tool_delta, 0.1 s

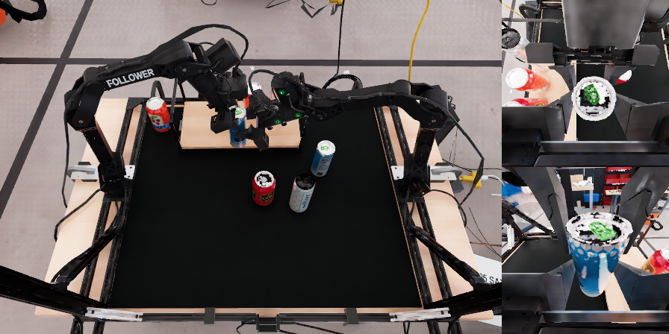R -39 756 582, -90 43 0, 1 1 100, 53. L -38 718 582, 50 87 -2, -1 -1 -100, 53. Camera 963, 0 86 51, 100 0 0

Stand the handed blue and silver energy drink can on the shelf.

R500500500500500500489 L500500500500500500485
